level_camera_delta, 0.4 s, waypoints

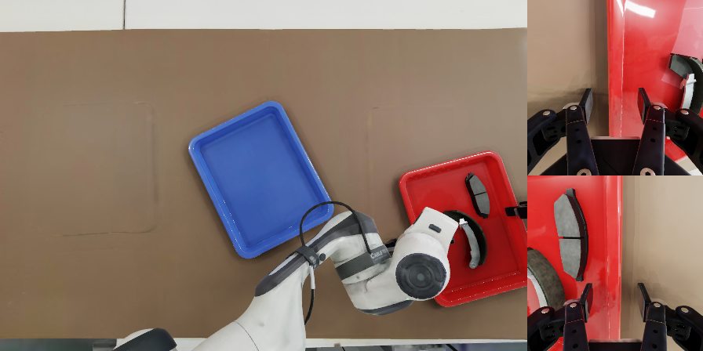R 605 832 9, -33 94 -9, 91 35 24, 52. L 363 836 -57, 40 91 11, 88 -41 24, 53. Camera 865, -1 99 11, 100 1 0

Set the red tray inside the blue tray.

R499501498501500500460 L500500500500500500460
